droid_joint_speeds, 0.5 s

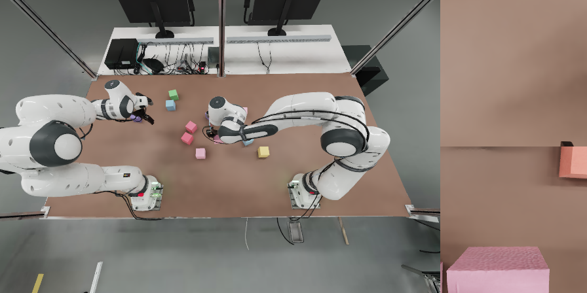R joints 42 22 22 -106 -9 127 64, 283 37 164, -3 1 -100, 8 -100 -1, 54. L joints 2 -10 -2 -152 -2 145 33, 424 528 143, 3 -1 -100, -53 -85 0, 86. Camera -110 30 1031, 36 0 -93, -1 -100 0

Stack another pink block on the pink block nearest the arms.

[0.24, 0.30, -0.02, 0.43, -0.08, -0.15, 0.25, 0.83, 0.12, 0.26, 0.13, 0.28, 0.01, -0.01, -0.12, 0.00]
